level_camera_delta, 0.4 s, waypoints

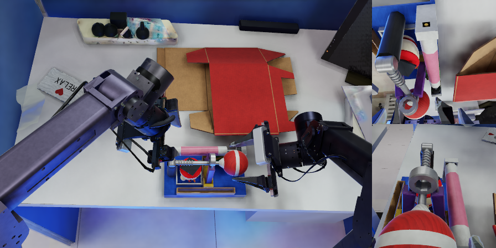R 159 770 271, -93 37 -2, -3 -3 100, 78. L 17 708 300, 48 88 2, 4 -4 100, 63. Camera 868, 5 90 43, 100 -5 0

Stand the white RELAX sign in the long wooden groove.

R521476498497501503502 L453494532503507514501
